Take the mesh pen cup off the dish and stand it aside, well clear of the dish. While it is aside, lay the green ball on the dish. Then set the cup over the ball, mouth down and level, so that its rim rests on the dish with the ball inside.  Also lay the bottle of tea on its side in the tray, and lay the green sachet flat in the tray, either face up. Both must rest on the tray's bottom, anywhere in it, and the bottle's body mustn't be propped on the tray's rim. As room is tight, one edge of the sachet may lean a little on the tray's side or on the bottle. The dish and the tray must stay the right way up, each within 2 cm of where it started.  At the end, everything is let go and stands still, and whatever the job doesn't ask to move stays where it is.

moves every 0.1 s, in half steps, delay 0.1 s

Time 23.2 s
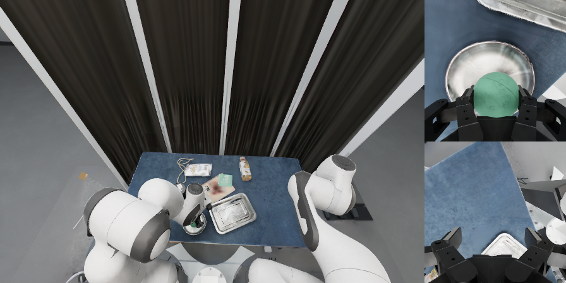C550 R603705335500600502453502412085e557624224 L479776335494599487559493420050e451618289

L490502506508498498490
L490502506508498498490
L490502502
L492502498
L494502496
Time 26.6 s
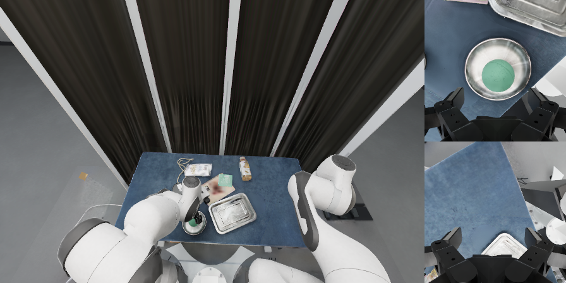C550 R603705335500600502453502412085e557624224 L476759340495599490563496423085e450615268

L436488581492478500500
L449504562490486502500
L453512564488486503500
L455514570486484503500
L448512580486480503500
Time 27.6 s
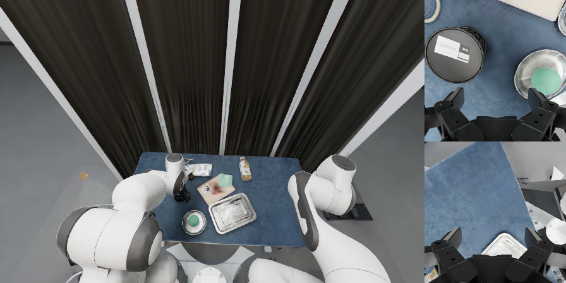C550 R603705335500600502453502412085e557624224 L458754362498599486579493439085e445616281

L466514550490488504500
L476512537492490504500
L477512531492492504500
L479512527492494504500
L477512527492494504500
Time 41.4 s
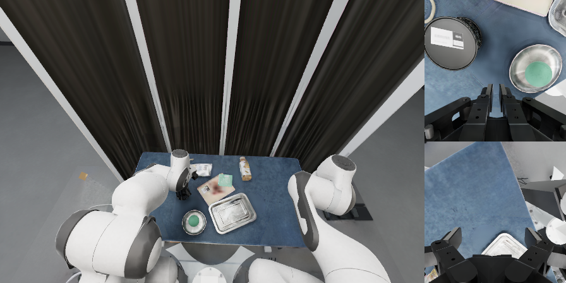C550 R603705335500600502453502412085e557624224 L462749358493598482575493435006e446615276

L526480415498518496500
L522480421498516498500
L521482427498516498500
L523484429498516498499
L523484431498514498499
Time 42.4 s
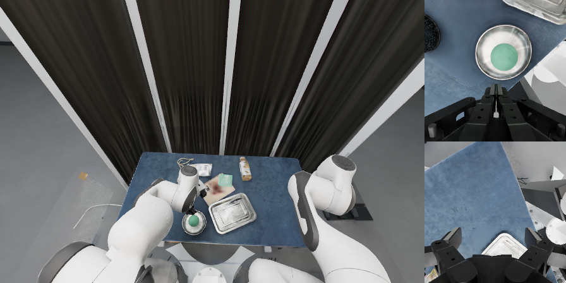C550 R603705335500600502453502412085e557624224 L471748339490598484564494423001e447615257

L510488461496506498499
L510488459496508498499
L510488461496508498499
L506488466496506498499
L505488472
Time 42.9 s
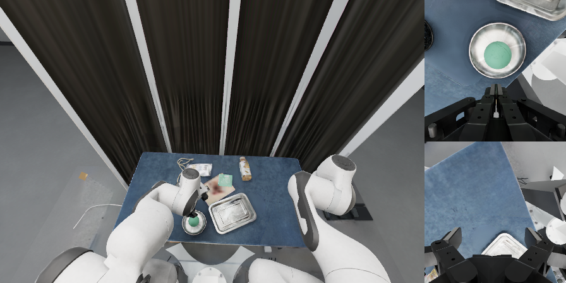C550 R603705335500600502453502412085e557624224 L472748336490598484561494421001e447616254

L501488476
L501488478
L501490478
L501490478
L499490484
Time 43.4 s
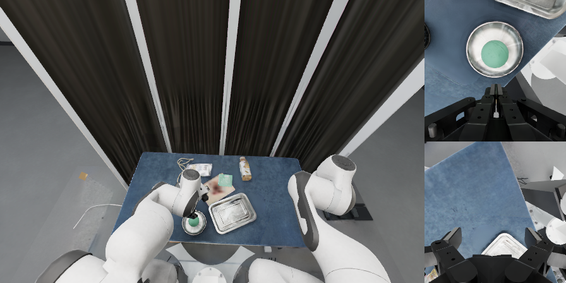C550 R603705335500600502453502412085e557624224 L473747334490598483561493421001e446616253

L498492490
L498496496
hold
hold
hold
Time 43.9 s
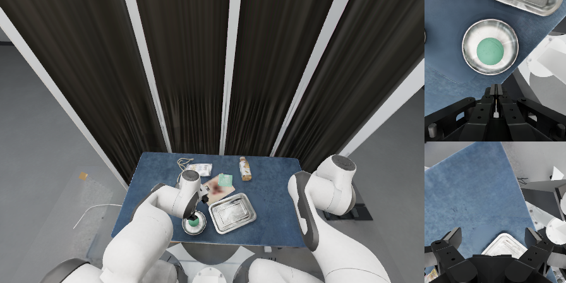C550 R603705335500600502453502412085e557624224 L473746332490598483560492420001e446617249

hold
hold
hold
hold
hold
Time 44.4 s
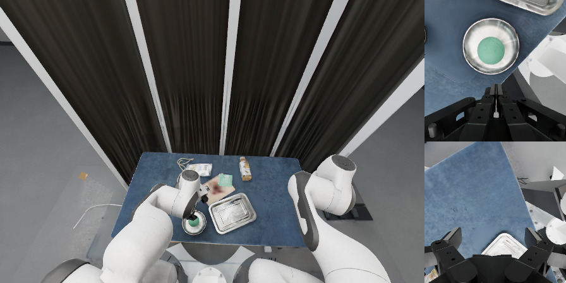C550 R603705335500600502453502412085e557624224 L472746332490598483560492420001e447617249

hold
L495504516500496500514
L489508533500492498506
L479514559500488498520
L474518583500484498512
L474520589500484500514
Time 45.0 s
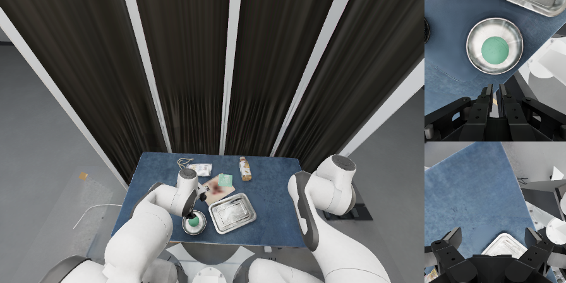C550 R603705335500600502453502412085e557624224 L470747335491598482563492423014e447616253

L472522597500484500524
L471526601500482500519
L471526603500480502516
L469528606500478502526
L469528610500478502519
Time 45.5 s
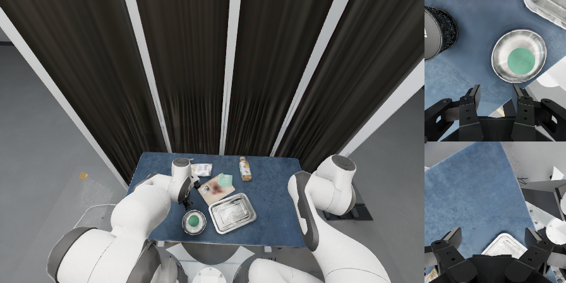C550 R603705335500600502453502412085e557624224 L464749350494598481571490430044e448615269

L469528608502478502517
L471528603502480502524
L474526593502482504516
L478524581502484504515
L481520569502486504506
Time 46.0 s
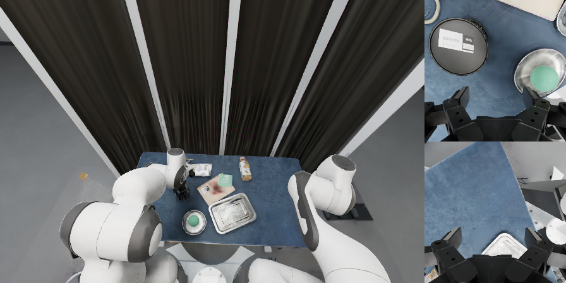C550 R603705335500600502453502412085e557624224 L458753364497598480578490439075e445616285

L485516559502490504500
L488512547502492504500
L490510541502494504507
L490508537502494506507
L488506537502494506506
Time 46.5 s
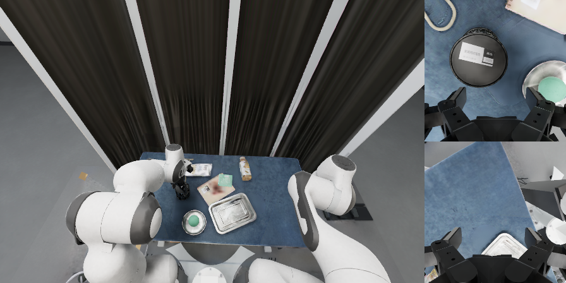C550 R603705335500600502453502412085e557624224 L456755371499598479581489443082e443618292

L486506537502494506500
L486506535502494506500
L485506533502494506500
L489506527502496506500
L491504520502496506500
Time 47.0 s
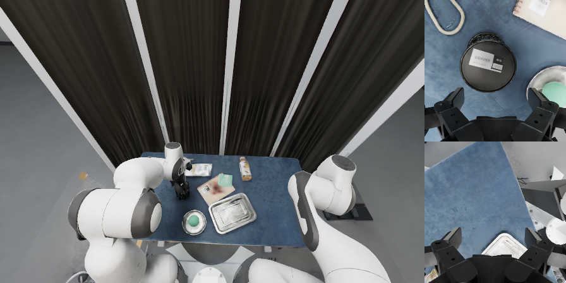C550 R603705335500600502453502412085e557624224 L455755374499598479583489445085e442619295

L493504516502496506500
L493502516502498506500
L493502516
L493502516
L495502514
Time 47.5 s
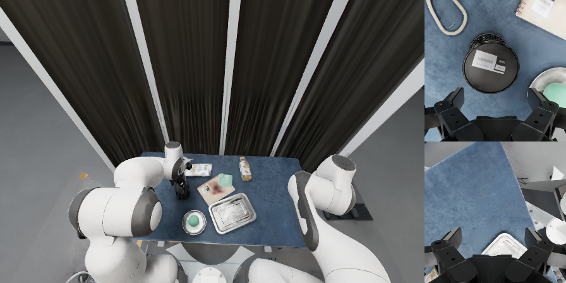C550 R603705335500600502453502412085e557624224 L454756376498598480583490446085e442620296

L498502510
L502502506
L504502502
L504500500
hold
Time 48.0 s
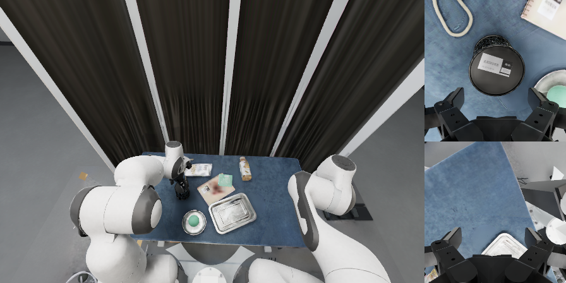C550 R603705335500600502453502412085e557624224 L454756377497598480584492446085e442620297

hold
hold
hold
L498504500502500504500
L498508498504500508500
L500514498507500512500
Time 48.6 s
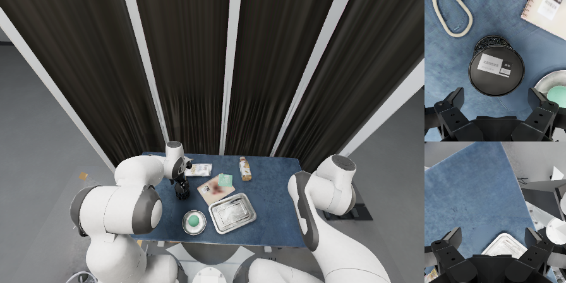C550 R603705335500600502453502412085e557624224 L454756377496598480584493446085e442620297

L500518494507500512500
L502516492504500508500
L500512490
L498520490
L496530490
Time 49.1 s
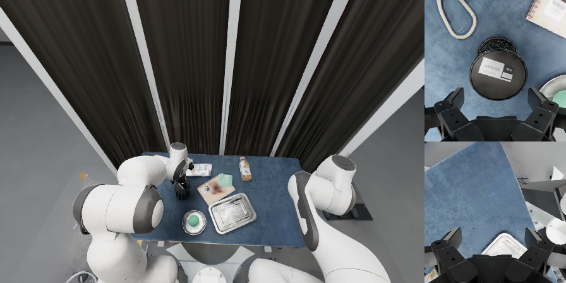C550 R603705335500600502453502412085e557624224 L454758378490598483584499446085e442620298

L495538488
L497540488
L499536488
L500530490
L499530488
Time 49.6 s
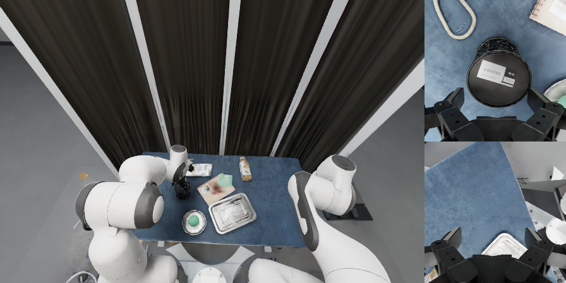C550 R603705335500600502453502412085e557624224 L454762378490598483584499446085e442622301

L497532486
L497534484
L497530486
L497522486
L497516488
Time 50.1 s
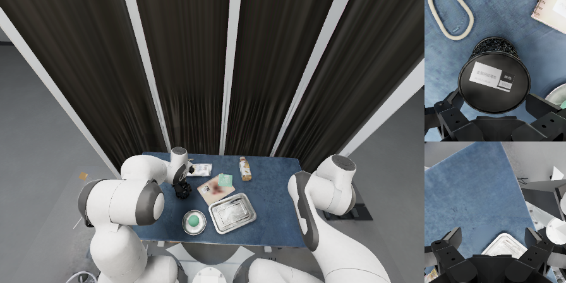C550 R603705335500600502453502412085e557624224 L454765378490598484584499446085e442623303

L497516488
L497516488
L497516488
L497516488
L497516488
L497516488
L497516488
L497516488
L497516488
L497516488
L498502490
L498490494
L498476494
L498462496
L489456488
L485452479
L485460475
L489470470
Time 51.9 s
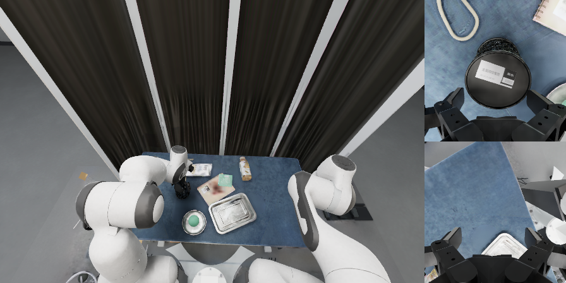C550 R603705335500600502453502412085e557624224 L453762379489598486584501446085e442622301

L493480470
L495488470494500498500
L497486474494500498500
L497486478
L497484482
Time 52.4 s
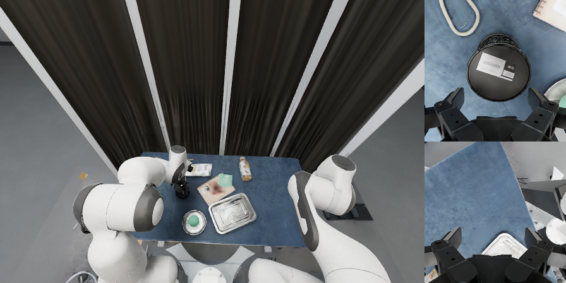C550 R603705335500600502453502412085e557624224 L452761377489598485584501446085e442621299

L497486488
L498490492
L498496496
hold
L502504502
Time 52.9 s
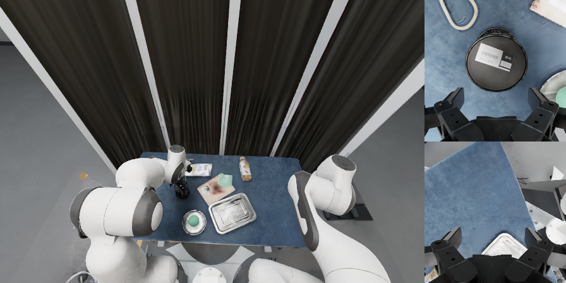C550 R603705335500600502453502412085e557624224 L451758375490598484584500446085e442620296

L504504502
L504504504
L502504504
L500504504
L500504504
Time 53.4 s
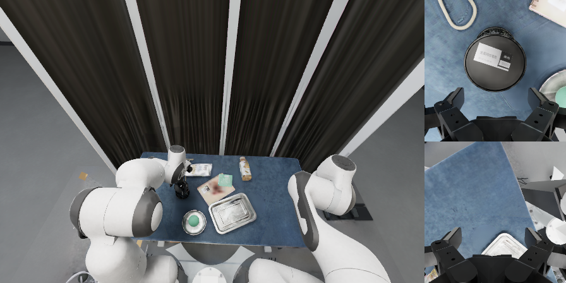C550 R603705335500600502453502412085e557624224 L452758375490598484584500446085e442619296

L500504504
L502504504
L502504504
L502504504
L502502504
L502502506
L502500506
L502500506
L500500506
hold
